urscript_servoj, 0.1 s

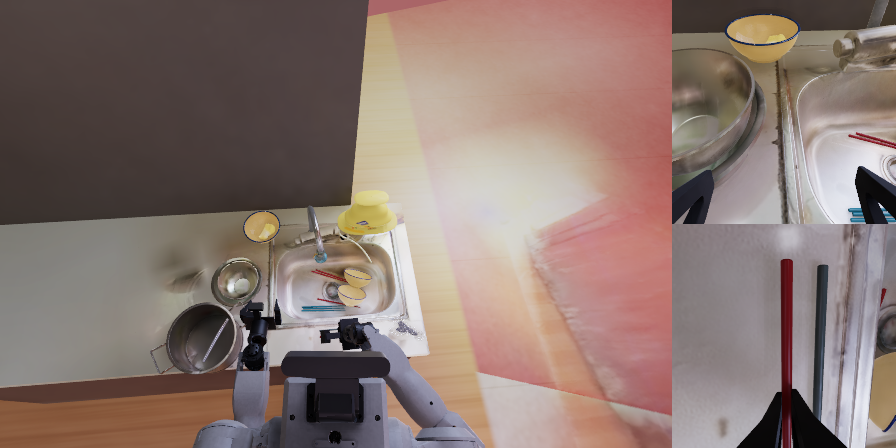R joints 5 -25 35 122 63 -35 82, 351 -30 171, 17 28 -95, 97 11 21, 6. L joints -32 3 3 -127 5 27 -1, 441 253 253, 93 2 -37, 2 -100 1, 89. Camera 60 8 1496, 49 -1 -87, 1 -100 1
servoj([0.0833, -0.4418, 0.6027, 2.1214, 1.1009, -0.6065, 1.4386]) # right
rq_move(238) # right
servoj([-0.5518, 0.0563, 0.0560, -2.2141, 0.0852, 0.4717, -0.0115]) # left
rq_move(2) # left

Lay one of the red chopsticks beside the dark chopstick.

servoj([0.0865, -0.4415, 0.6035, 2.1065, 1.0931, -0.5974, 1.4235]) # right
rq_move(255) # right
